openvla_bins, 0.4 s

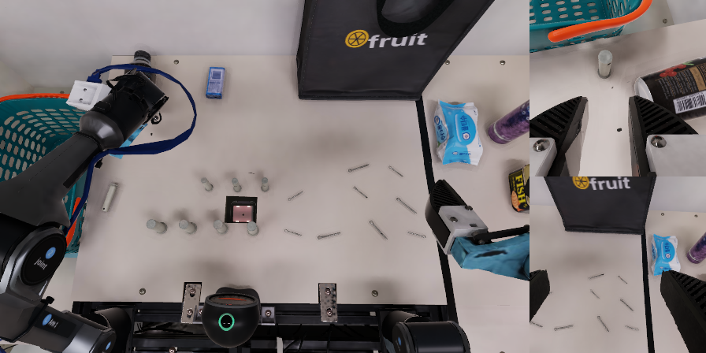R 262 17 368, 0 -55 83, 100 -4 -2, 96. L -300 -112 681, -48 3 88, 26 -95 17, 33. Camera 691, -1 -29 -96

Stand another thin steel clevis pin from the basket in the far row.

128 128 128 128 128 128 255 106 126 139 115 128 127 87
